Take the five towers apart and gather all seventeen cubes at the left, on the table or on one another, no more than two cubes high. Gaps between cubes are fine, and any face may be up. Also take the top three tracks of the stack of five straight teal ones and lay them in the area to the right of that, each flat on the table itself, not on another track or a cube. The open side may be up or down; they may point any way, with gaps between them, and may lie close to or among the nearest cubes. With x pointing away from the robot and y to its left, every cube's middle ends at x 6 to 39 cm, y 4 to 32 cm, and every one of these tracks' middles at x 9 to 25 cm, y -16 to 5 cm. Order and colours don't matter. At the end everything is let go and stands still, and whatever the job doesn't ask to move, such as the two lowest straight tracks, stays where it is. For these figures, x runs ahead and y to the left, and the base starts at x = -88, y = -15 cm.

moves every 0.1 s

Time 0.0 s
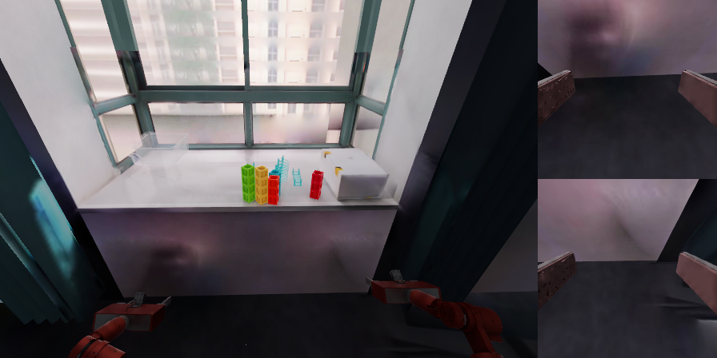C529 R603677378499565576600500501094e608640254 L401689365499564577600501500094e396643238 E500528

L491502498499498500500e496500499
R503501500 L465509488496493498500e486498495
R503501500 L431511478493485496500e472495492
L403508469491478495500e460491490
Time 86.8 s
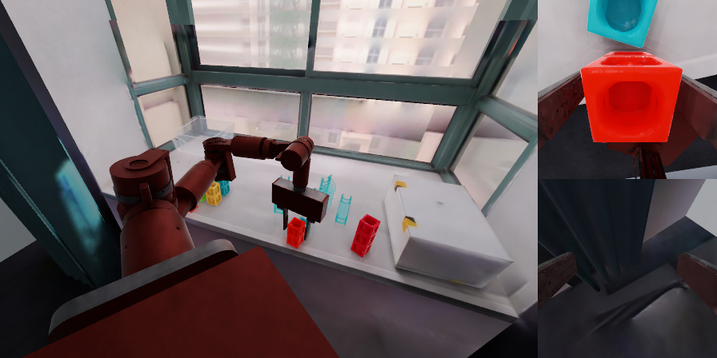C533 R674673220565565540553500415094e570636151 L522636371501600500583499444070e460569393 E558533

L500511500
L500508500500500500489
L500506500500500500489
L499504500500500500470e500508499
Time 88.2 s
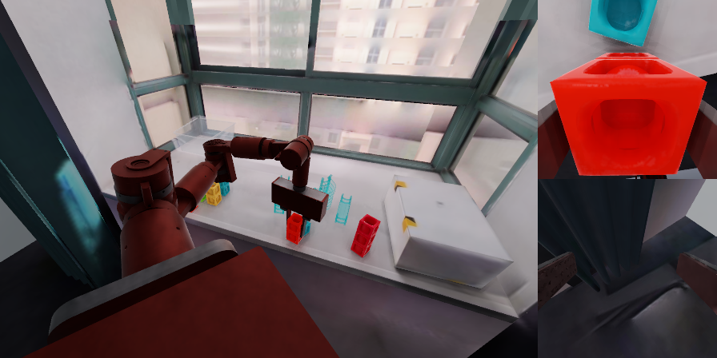C533 R674673220565565540553500415094e570636151 L522634371501600500583499444044e460570393 E558533

L501490500
L500487500
L500486501e504501499
L500486501e505501499
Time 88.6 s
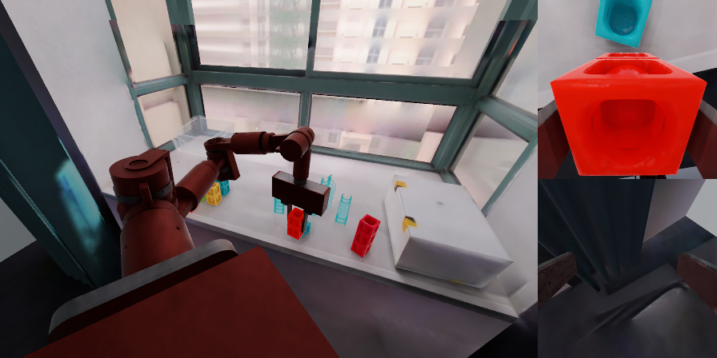C533 R674673220565565540553500415094e570636151 L522628372501600500583499444044e461569393 E558533

L500492499
L500497499
hold
hold
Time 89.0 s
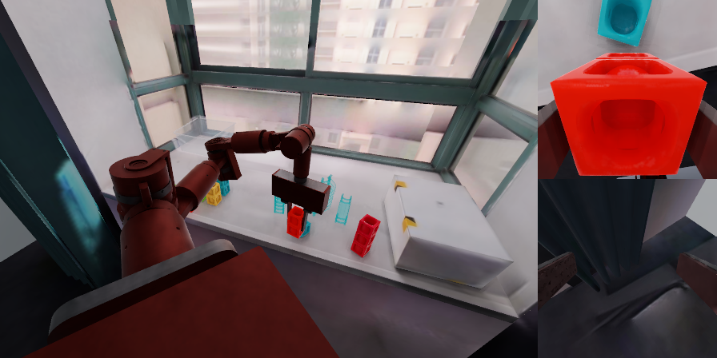C533 R674673220565565540553500415094e570636151 L522627371501600500583499444044e461569393 E558533

hold
L495498504e495499501
L482493515501498500490e481496503
L465488527501497501490e463494503
L451483533500496501490e448492501
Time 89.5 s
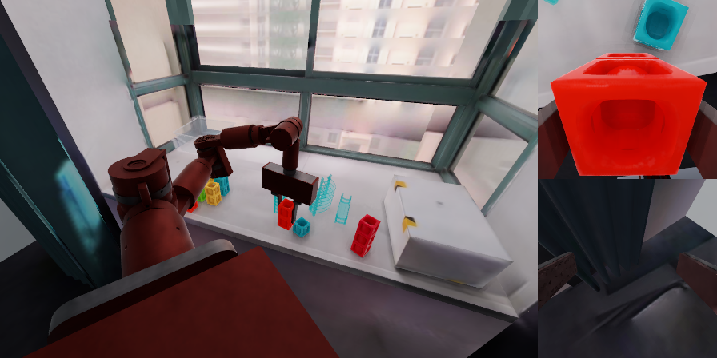C533 R674673220565565540553500415094e570636151 L512624379500600501584500446044e450567393 E558533

L440481534500495500490e437492497
L434481529500494499490e433494491
L435483521500494500490e437496485
L441486514500495500490e446497483
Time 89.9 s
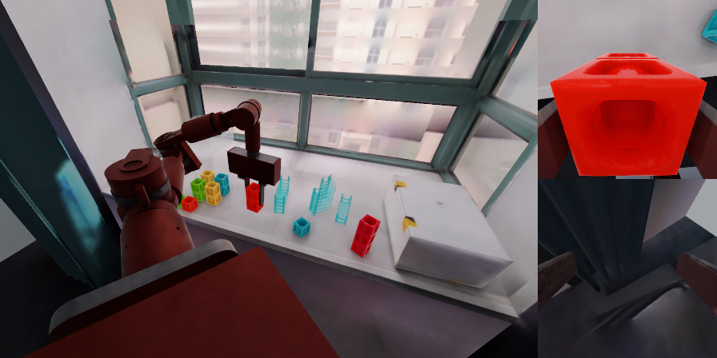C533 R674673220565565540553500415094e570636151 L485616390500600501588500453044e426565390 E558533

L454489508500496499490e457499483
L472494503e474500488
L490498501e490500495
hold
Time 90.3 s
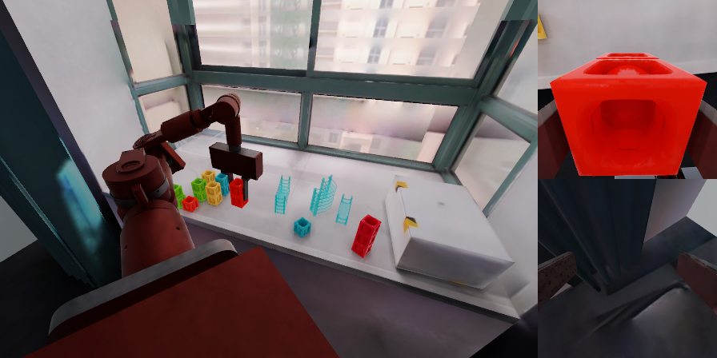C533 R674673220565565540553500415094e570636151 L475614392500600501589500455044e415565386 E558533

hold
hold
hold
L496502503e495500498
L486509511499498500490e484500491
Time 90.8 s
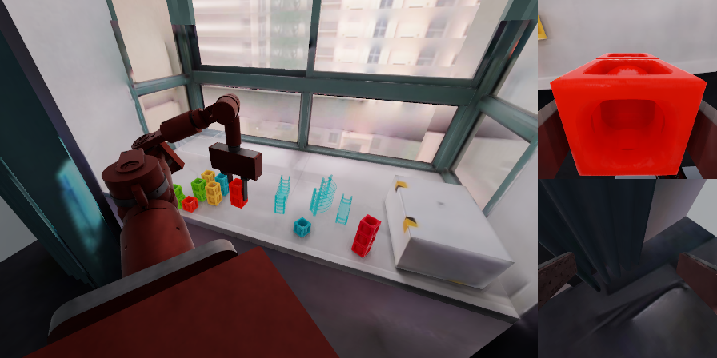C533 R674673220565565540553500415094e570636151 L474615393500600500589500455044e413565384 E558533

L472517520499496499490e471501483
L459524526499495499490e461502474
L447528527500494499490e458502468
L438531525500494500490e458501464
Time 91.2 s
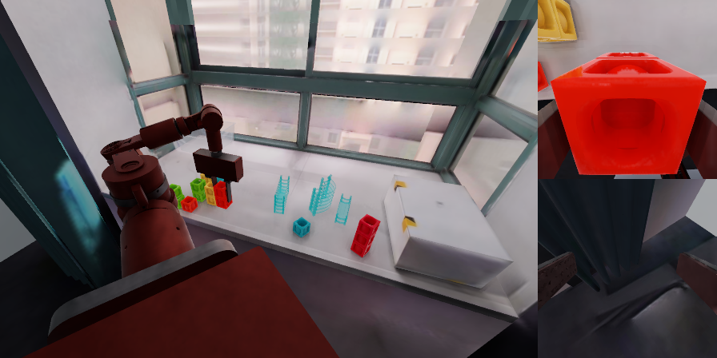C533 R674673220565565540553500415094e570636151 L455625403502600499592498460044e398565374 E558533

L438529519501495501490e465501465
L446524512501496502490e473501470
L466515506e484501481
L486506502e494501492
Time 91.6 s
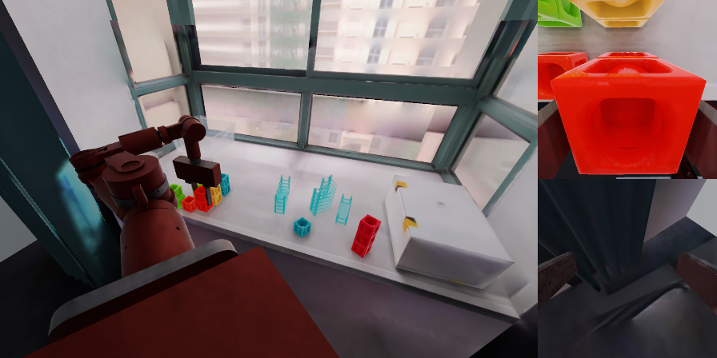C533 R674673220565565540553500415094e570636151 L437634408500600500593500464044e388566364 E558533

L497501500
hold
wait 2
L500506500
L500512500
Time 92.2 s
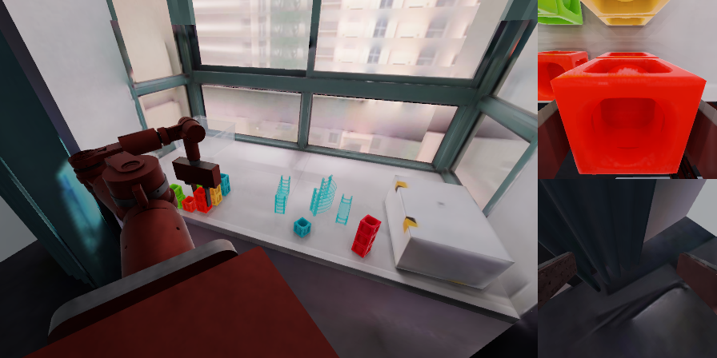C533 R674673220565565540553500415094e570636151 L437635408500600500593500464044e388566363 E558533

L500511500
L500508500
L500507500
L500504500500500500514
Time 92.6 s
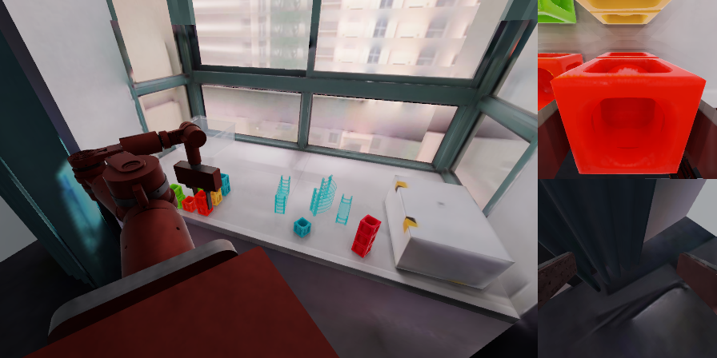C533 R674673220565565540553500415094e570636151 L437639408501600500593500464047e388566363 E558533

L500501500500500500513
L500500500500500500506
hold
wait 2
L500494500
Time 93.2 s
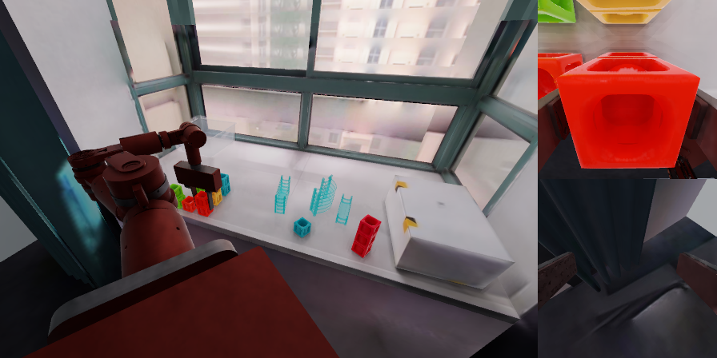C533 R674673220565565540553500415094e570636151 L437638408500600501593500464057e388566363 E558533

L500488500
L500486500
L500486500
L500486500
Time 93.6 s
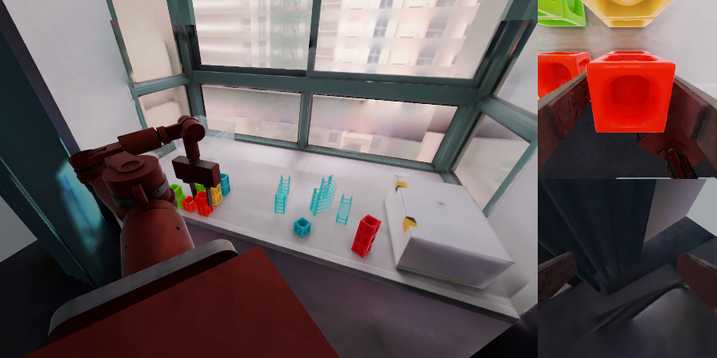C533 R674673220565565540553500415094e570636151 L437633408500600501593500464057e388566363 E558533

L500489500
L500488500
L501486500
L501486500e501496502
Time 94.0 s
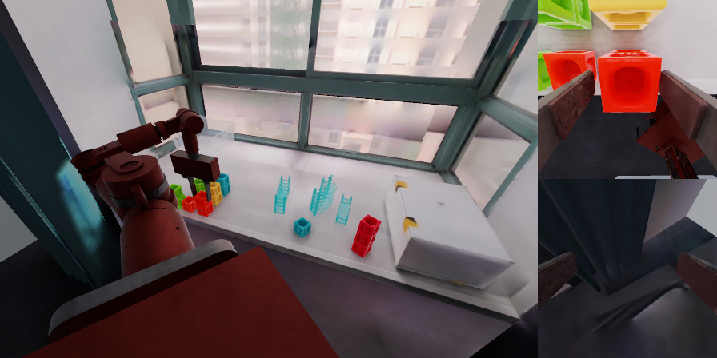C533 R674673220565565540553500415094e570636151 L437627408500600501593500464057e389566364 E558533

L500486500e501495502
L499487499
L500489500
L501489500500500500513
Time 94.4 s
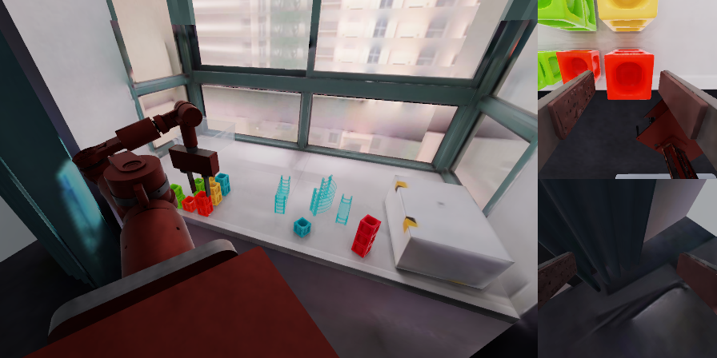C533 R674673220565565540553500415094e570636151 L437622408500600501593500464061e389565365 E558533

L500487500500500500513
L500492500500500500505
L501498500
hold
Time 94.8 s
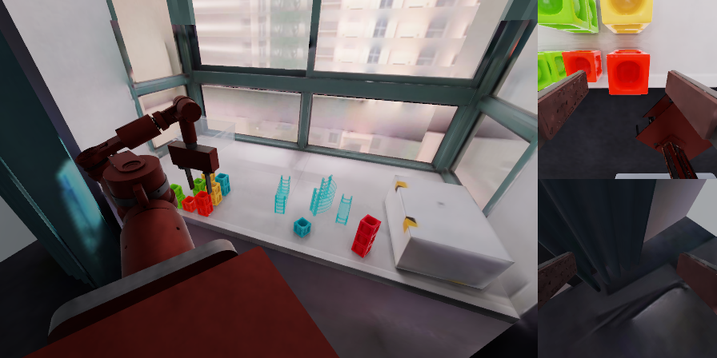C533 R674673220565565540553500415094e570636151 L437619408500600501593500464070e391566367 E558533

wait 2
L508499500500501499500e504500504
L529499499499504499500e515501516
L553497496499508499500e530500530
L572495491500511499500e542499538
